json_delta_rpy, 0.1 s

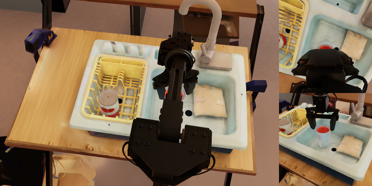R 300 -17 111, 1 0 -100, 33 -94 0, 51. Camera -160 5 744, 57 7 -82, 12 -99 0

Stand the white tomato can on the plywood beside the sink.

{"arm": {"position": {"x": -2.6, "y": 5.9, "z": 11.1}, "rotation": {"roll": 0.0, "pitch": 0.7, "yaw": 0.4}, "grip": 1.00}}
